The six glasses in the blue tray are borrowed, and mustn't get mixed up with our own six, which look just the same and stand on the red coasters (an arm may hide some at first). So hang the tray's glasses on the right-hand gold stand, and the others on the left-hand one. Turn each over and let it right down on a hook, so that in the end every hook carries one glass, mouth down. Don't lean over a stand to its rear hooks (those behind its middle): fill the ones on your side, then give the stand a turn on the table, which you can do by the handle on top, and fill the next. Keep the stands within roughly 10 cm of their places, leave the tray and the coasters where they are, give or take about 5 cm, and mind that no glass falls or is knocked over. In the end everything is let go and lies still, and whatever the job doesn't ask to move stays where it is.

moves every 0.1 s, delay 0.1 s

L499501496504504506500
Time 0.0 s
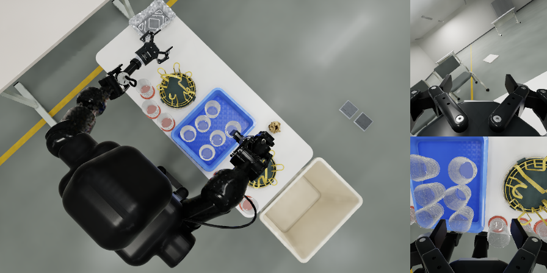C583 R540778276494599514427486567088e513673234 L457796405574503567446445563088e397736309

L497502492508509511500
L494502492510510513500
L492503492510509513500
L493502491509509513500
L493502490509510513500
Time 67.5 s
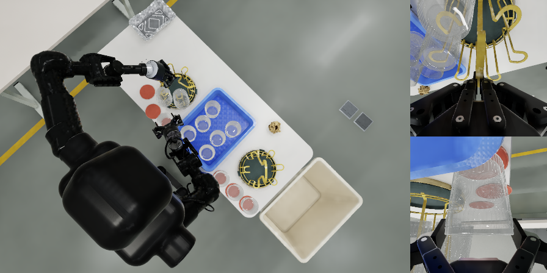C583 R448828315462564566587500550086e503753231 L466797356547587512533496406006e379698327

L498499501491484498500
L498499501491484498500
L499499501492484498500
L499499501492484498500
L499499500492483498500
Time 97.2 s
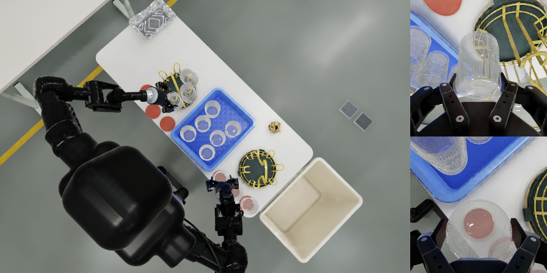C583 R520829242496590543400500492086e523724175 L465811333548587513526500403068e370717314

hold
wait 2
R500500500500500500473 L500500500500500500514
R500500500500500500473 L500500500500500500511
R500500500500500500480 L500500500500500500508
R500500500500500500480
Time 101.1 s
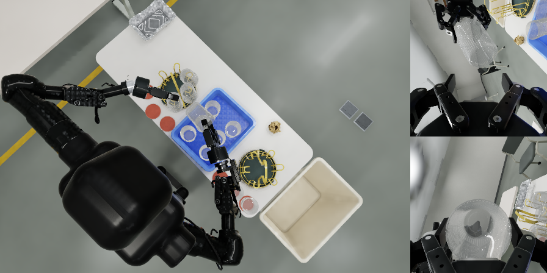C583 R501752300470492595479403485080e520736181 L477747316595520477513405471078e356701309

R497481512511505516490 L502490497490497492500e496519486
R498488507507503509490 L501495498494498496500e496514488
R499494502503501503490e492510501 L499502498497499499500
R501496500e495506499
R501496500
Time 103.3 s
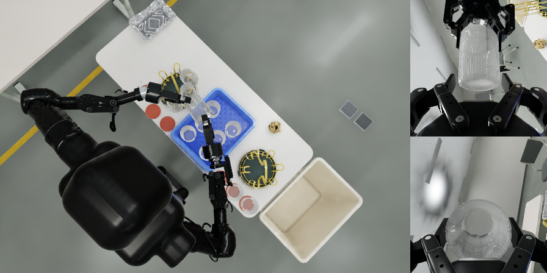C583 R500746304478477595495403475080e515745184 L490744312597508478504402482078e361718304

L508500498
L508500498
L507500498
L504500499
hold
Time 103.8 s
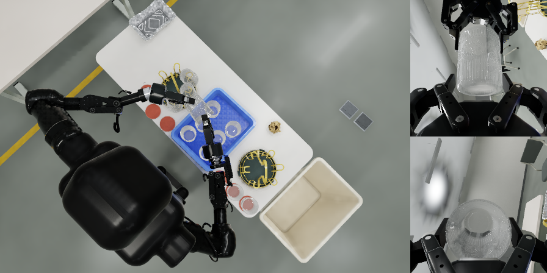C583 R500746304478477595495403475080e515745184 L493744311597508478504402482078e363721304

hold
hold
hold
L500500500500500500477
L500500500500500500477
L500500500500500500485
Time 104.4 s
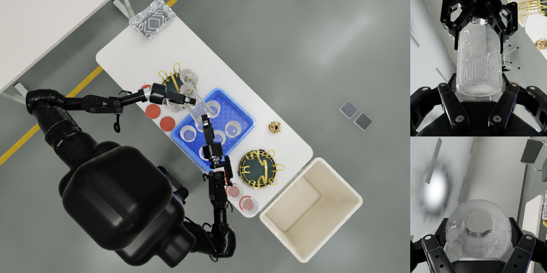C583 R500746304478476595495403475080e515745184 L493745312597508478504402482070e363721304

L500499500500500500488
L500500500500500500488
L500500500500500500488
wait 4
R500501500500500499514
R500500500500500499507
R500500500500500500506
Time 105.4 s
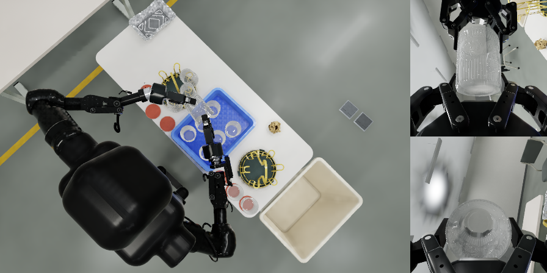C583 R500746304478476595495403475083e515745184 L493745312597509478505402482068e363721304

hold
hold
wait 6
L494498508
L487496517
L480499523502499504490
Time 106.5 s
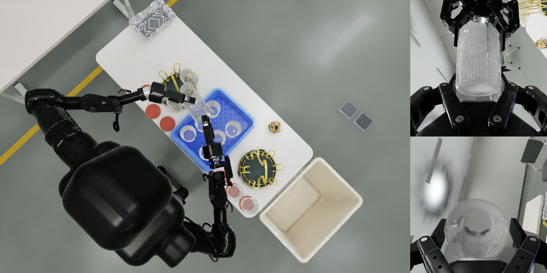C583 R500746304478476595495403475086e515745184 L492744314597507478504402482068e362719305

L478501524504499507490
L477507519509500511490
L477513516513501514490
L477518513515502514490
L477520512516503513490
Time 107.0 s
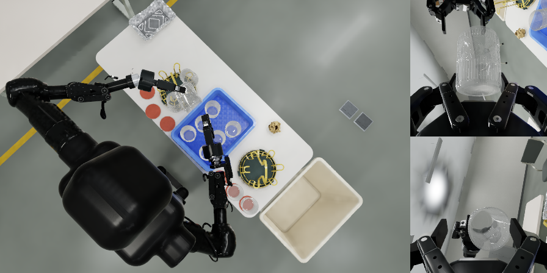C583 R500746304478476595495403474086e515745184 L481746324595525481518407468068e357705308

L477521512516503512490
L476521513516503512490
L475521512516503511490
L474521512516504511490
L473522513516504511490
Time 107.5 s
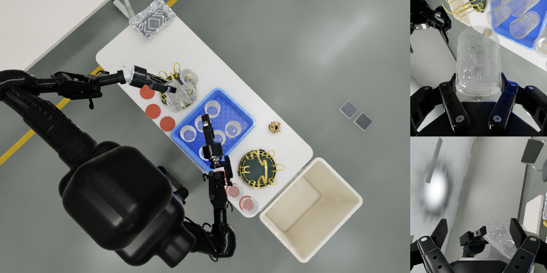C583 R500746304478476595495403474086e515745184 L470755330586549486532426441068e355693310

L473523513517504510490e498487498
L472524512516504510490e498490498
L471524513515503510490
L471524514516503511490
L472524513516504511490
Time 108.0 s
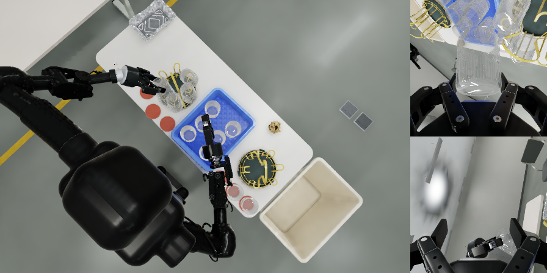C583 R500746304478476595495403474086e515745184 L457766336576565497537453420068e355687310

L474523513516504510490
L477521512515503508490
L485514508509502506490
L489513507508502505490
L491513507510502505490
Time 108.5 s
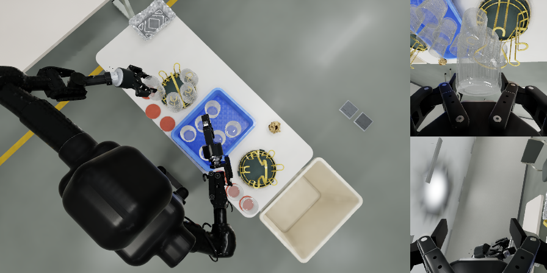C583 R500746304478476595495403474086e515745184 L446776340565575509536480409068e354685310

L492511507509501505490
L495507505506501503490
L499507503504501502490
L500508503504501502490
L502507504504500502490
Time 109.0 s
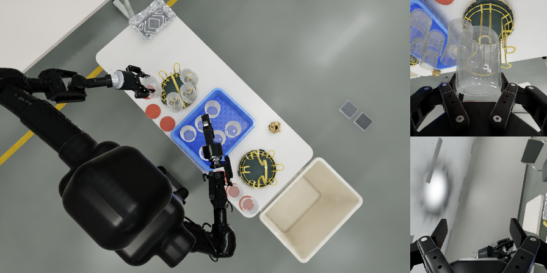C583 R500746304478476595495403474086e515745184 L443781342560578516533494406068e354688309

L502507504504500502490
L502506503503501502490
L501505502
L500502503
L500501502
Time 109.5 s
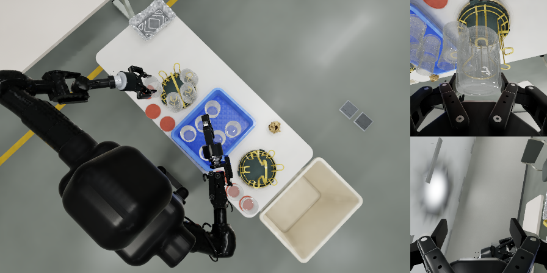C583 R500746304478476595495403474086e515745184 L444784343558579519532499405068e354691309

hold
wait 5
R501505498499500497500e501497498
R504517491495501491500e504491491
R508533480490501482500e506481483
R513547469485500475500e508472476
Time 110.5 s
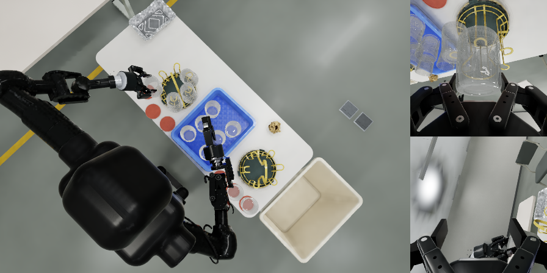C583 R501751301477483596485403479086e516741182 L444784344558579519533499405068e354691309

R519556457481500470500e507463472
R525559445479499467500e505456471
R529558434477497467500e502452472
R532552426476496468500e498450474
R533542423477495470500e495450478
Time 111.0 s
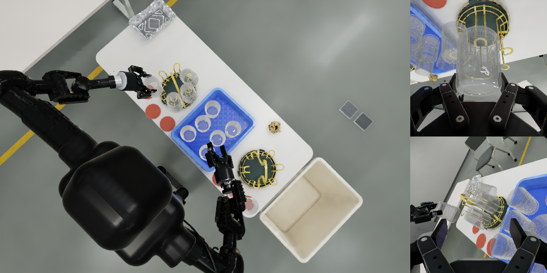C583 R515782271479536591429430511086e518720168 L444784344558579519533499405068e354691309

R530531425479494474500e493453484
R525521433482494479500e492460488
R518513448486495485500e492470492
R510507468491497491500e495482496
R503502487496499497500e498492498
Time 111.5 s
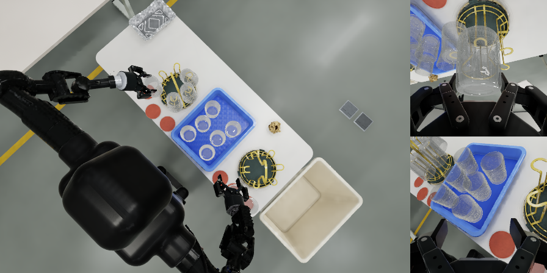C583 R526792243488565575410462519086e516703162 L444784344558579519533499405068e354691309

R500500497
hold
hold
hold
R504504496499499498500e500501500
R515517484496499495500e502505502
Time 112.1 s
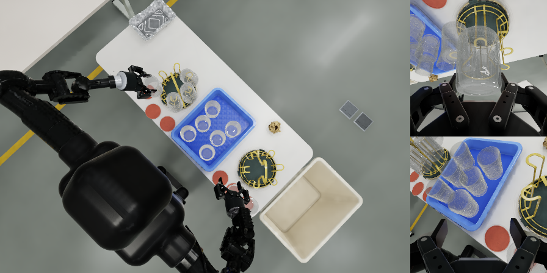C583 R527793240489567573408465519086e516702162 L444784344558579519533499405068e354691309

R528531470492498491500e505509505
R536541457487496488500e508512508
R541543449484494487500e509513510
R541540446483492487500e509514511
R538532449484491488500e509512512
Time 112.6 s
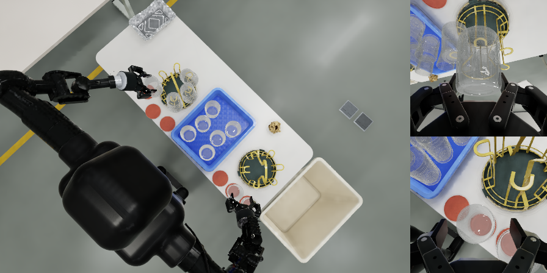C583 R544810220499582557402486517086e518706164 L444784344558579519533499405068e354691309

R530522458487492491500e508509511
R519512474491495494500e505505507
R508505491496498498500e502502503
R501502500
hold
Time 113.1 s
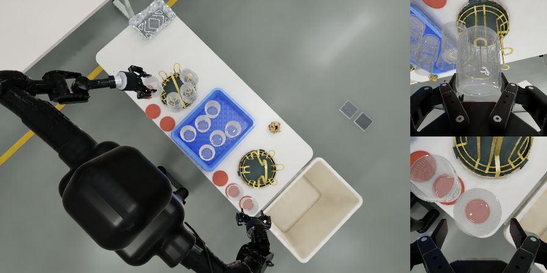C583 R555818205504590543400500509086e521709168 L444784344558579519533499405068e354692309

hold
hold
L503506502
L506511503
L509512503
L510511503
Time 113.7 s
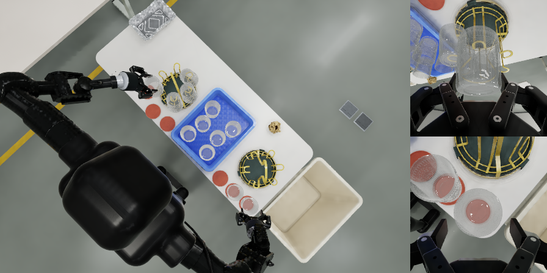C583 R554818205504590543400500509086e521709168 L445787345557579520533500405068e354695309

L509511503
L509511502
L507513501
L505514499
L503514499
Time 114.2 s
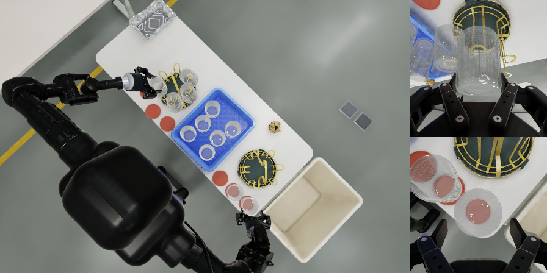C583 R554818205504590543400500509086e521709168 L448794346558579520533500405068e356704308

L503513499
L503513499
L504514498
L504514499
L504514499
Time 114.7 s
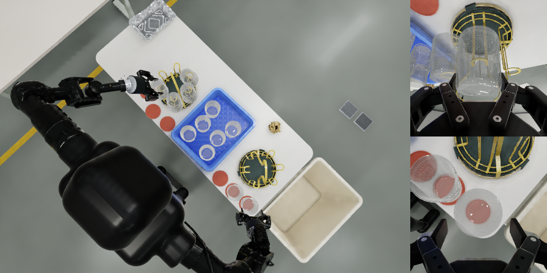C583 R554818205504590543400500509086e521709168 L449802346557579520533500405068e358711307

L503508499
L502506499
L501508499
L501509499e506503504
L502504499e505500506
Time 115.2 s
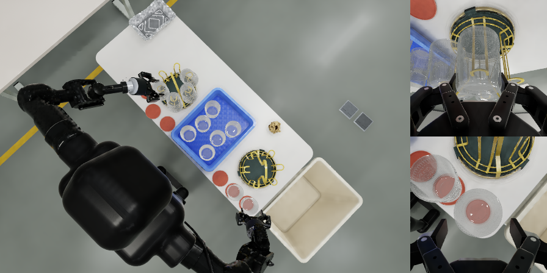C583 R554818205504590543400500509086e521709168 L449807345558579519533499405068e360715306

L502501503
L500504504
L500507500
L502506499
L502504499
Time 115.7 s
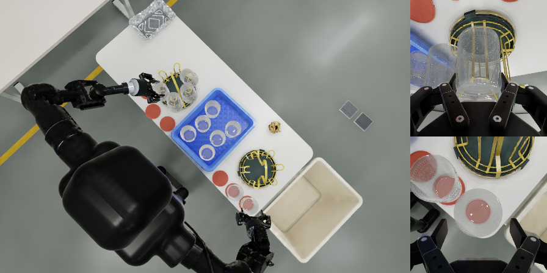C583 R554818205504590543400500509086e521709168 L449810346558579520533500406068e362716307

hold
hold
hold
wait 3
L500500500501500500514
L500500500501500500511
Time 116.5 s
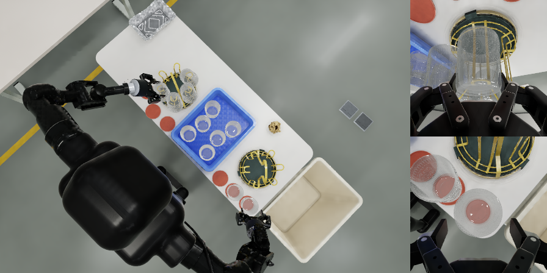C583 R554818205504590543400500509086e521709168 L450811346558579520533500405069e362717307

L499500500500500500507
hold
hold
hold
L493492498
L487484496
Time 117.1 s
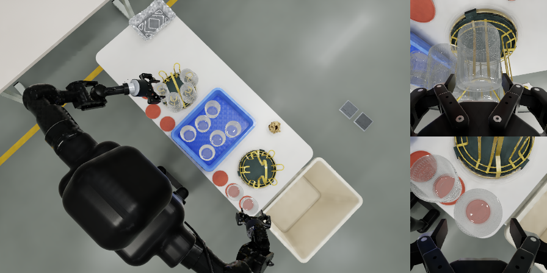C583 R554818205504590543400500509086e521709168 L450810345559579520532500405078e362716307

L483481496500500503500
L482483496500501507500
L488490498499503512500
L493496500498504516500
L499495503498505516500
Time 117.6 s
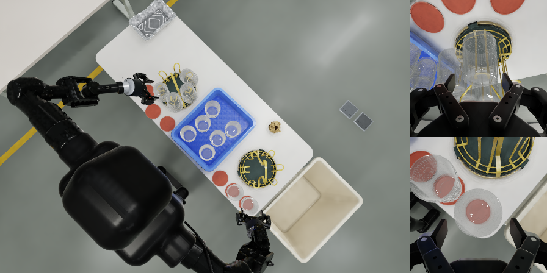C583 R554818205504590543400500509086e521709168 L443804342548586516530501405078e358706310

L501494504499505516500
L501495503499506515500
L502495503499506515500
L502495504499506515500
L504494503499508515500
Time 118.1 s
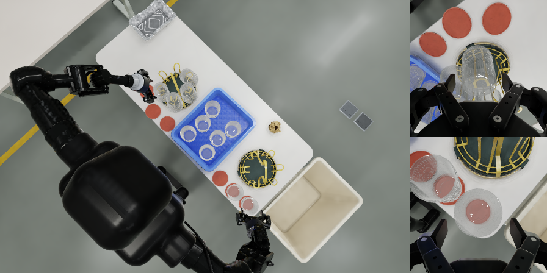C583 R554818205504590543400500509086e521709168 L440804343520598509521505402078e363701317

L504494503499509515500
L506493505500509514500
L507493506500512512500e531489521
L507493506500514511500e534483521
L511487514503515507500
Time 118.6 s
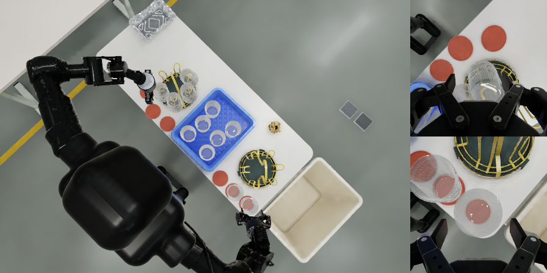C583 R554818205504590543400500509086e521709168 L437804341492600504500504400078e375700325

L514487512502517505500
L510490507501518503500
L513488508502518500500
L512489508501518498500e517476507
L516486511502519496500
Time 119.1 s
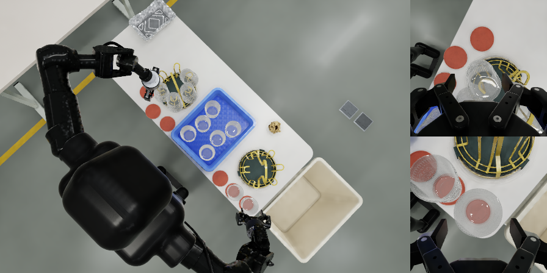C583 R554818205504590543400500509086e521709168 L440801344486599509469504405078e386692331

L520483512502519495500
L518484509501518495500
L520484510502518494500
L522484510502518493500
L524483510501518492500
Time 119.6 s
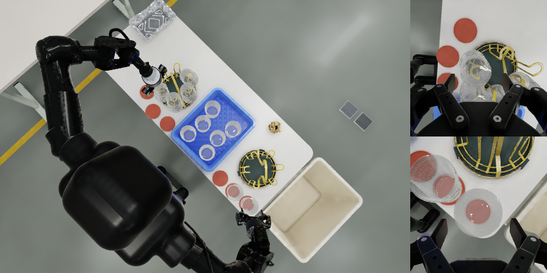C583 R554818205504590543400500509086e521709168 L447795347498599512439508421078e393682332

L524483510501518492500
L523485510501517493500
L523487509501516494500
L516491507501511496500
L514494505501510496500
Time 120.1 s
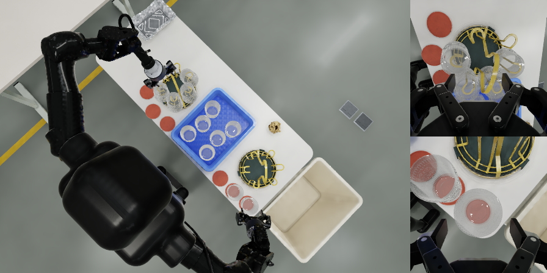C583 R554818205504590543400500509086e521709168 L457788350513599511420517442078e400677333

L513496504501511496500e517496500
L513497505501510496500
L511496504501507497500
L506501502500504499500
L504505501500504499500e516500499
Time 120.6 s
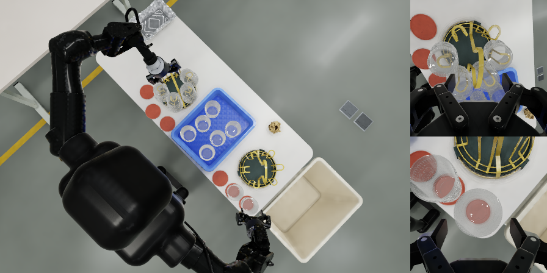C583 R554818205504590543400500509086e521709168 L462786352520597509413522455078e406677333

L504507501500505498500e518499499
L508504501501506498500
L508505501500505498500
L503504500
L500502500e506499499
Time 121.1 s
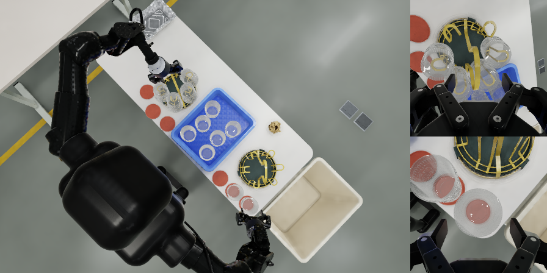C583 R554818205504590543400500509086e521709168 L464789353524597507411524462078e411678332

Le505497499
L503499500
L502499500
hold
hold
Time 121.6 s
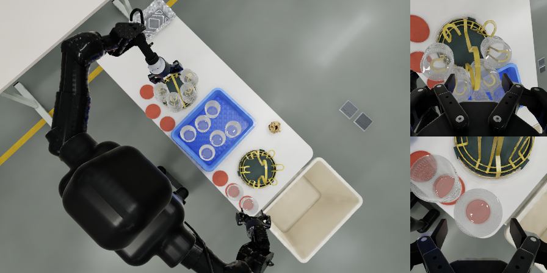C583 R554818205504590543400500509086e521709168 L464789353524597507411524462078e413678332

hold
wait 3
R500504502 L501504501500500500460
R500508504 L502507501500500501460
R500507503 L501507499500500501470
R499507502 L501506499500500500489e514500497
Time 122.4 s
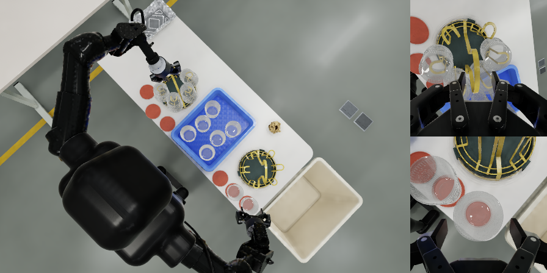C583 R554820206504590543400500509086e521711169 L464791353523597507411524462043e414679332

R500507502 L500507500e516500497
R499507502 L504504500
R500507501 L504504499
R500507502 L501506500
R500506502 L501506499e512503497
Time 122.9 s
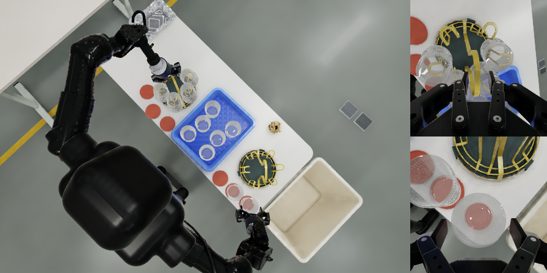C583 R554824208504590543400500509086e522714171 L464794354523597507411524462036e419680331

R500505501 L501505499e513502497
R500505501 L504503498
R500505501 L503502499
R500505501 L501503500
R500504501 L500504499
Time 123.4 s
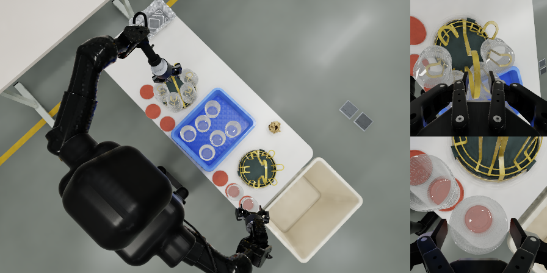C583 R555826209504590543400500509086e522716172 L465795354524597507411525462036e422681331

R500503501 L500504499
R500503500 L500503499
R500503500 L501502499
R499503500e503500505 L501502499e506502498
R500502500e503500506 L501502499e506502498
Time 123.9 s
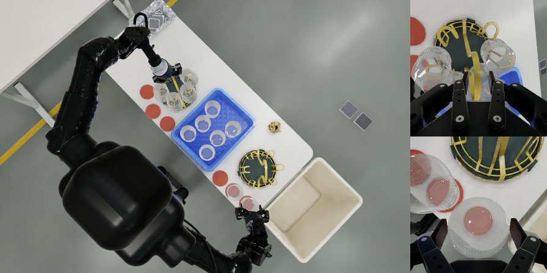C583 R554827209503590543400500509086e523717173 L465797354523597507411524462036e422682331

R501502501 L501502499
R501502502 L502502499
R500502501 L501502499
R500502500 L500502499
R500503500 L500502499
